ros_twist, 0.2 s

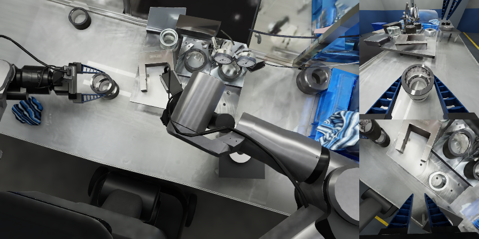R 335 -103 184, 12 12 -99, 71 -71 0, 29. L 371 197 84, 32 -88 -34, -94 -34 0, 74. Camera 225 -126 881, 13 4 -99, 28 -96 0

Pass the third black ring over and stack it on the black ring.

right_twist: {linear: {x: 0.000, y: 0.000, z: 0.000}, angular: {x: 0.00, y: 0.00, z: 0.00}}
right_gripper: {position: 0.029}
left_twist: {linear: {x: 0.003, y: -0.003, z: -0.084}, angular: {x: 0.00, y: 0.00, z: 0.00}}
left_gripper: {position: 0.032}
